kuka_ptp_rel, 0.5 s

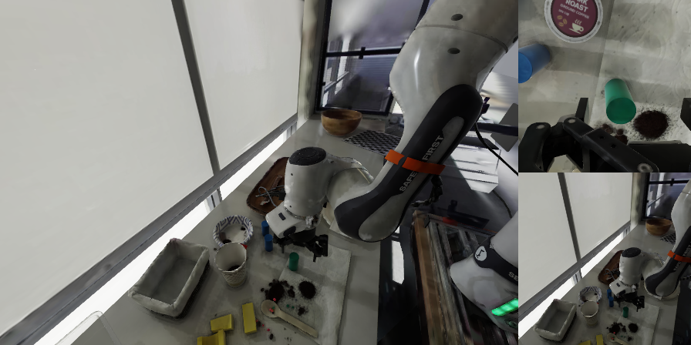R joints -1 16 18 -142 -16 157 -71, 443 152 65, -1 -1 -100, -98 -19 1, 88. Camera 362 467 579, 45 -70 -56, -86 -51 -6

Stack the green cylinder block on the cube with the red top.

PTP_REL {A1 0.01, A2 0.04, A3 0.01, A4 0.09, A5 0.05, A6 -0.08, A7 -0.01}
GRIP(88.0)
